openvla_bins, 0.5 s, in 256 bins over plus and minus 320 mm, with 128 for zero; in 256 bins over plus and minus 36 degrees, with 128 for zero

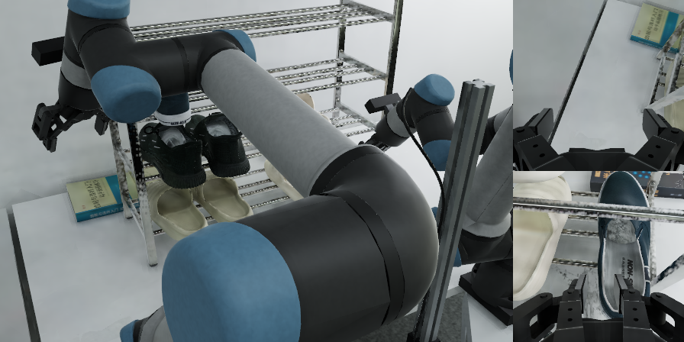R 275 -38 1318, -35 46 82, 84 -24 49, 27. L -308 -57 886, -36 59 72, 69 -35 63, 85. Camera 787, 0 -87 -49

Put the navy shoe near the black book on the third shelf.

125 133 136 128 128 128 82 128 128 128 128 128 128 255
